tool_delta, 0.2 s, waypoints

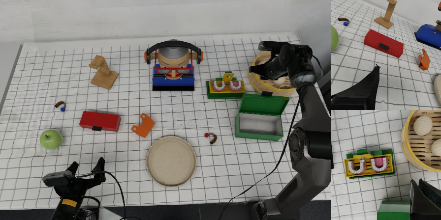R 344 684 468, 3 94 34, 100 0 -10, 7. L -277 723 157, 8 40 91, 95 -32 5, 100. Camera 857, -3 90 44, 100 3 0

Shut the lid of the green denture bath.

R499512500500499501493 L500500500
